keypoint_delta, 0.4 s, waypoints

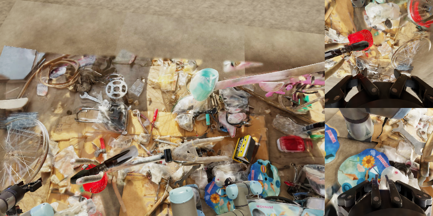R 450 1505 -11, -29 96 0, -29 -9 95, 25. L -656 1047 22, -5 89 45, -99 2 -16, 87. Camera 1615, 0 93 37, 100 0 0

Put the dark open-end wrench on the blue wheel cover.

R501490633421469541424446526 L500500500
